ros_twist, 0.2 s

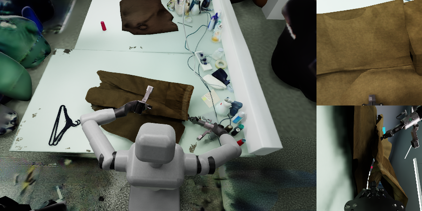R 432 -248 68, 39 92 -6, 2 5 100, 0. L 503 84 116, 54 -18 -82, -34 -94 -2, 0. Camera -149 -1 1288, 49 1 -87, 5 -100 2

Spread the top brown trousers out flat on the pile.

right_twist: {linear: {x: -0.007, y: -0.037, z: 0.012}, angular: {x: -0.01, y: 0.02, z: 0.02}}
right_gripper: {position: 0.032}
left_twist: {linear: {x: 0.000, y: 0.000, z: 0.000}, angular: {x: 0.00, y: 0.00, z: 0.00}}
left_gripper: {position: 0.000}
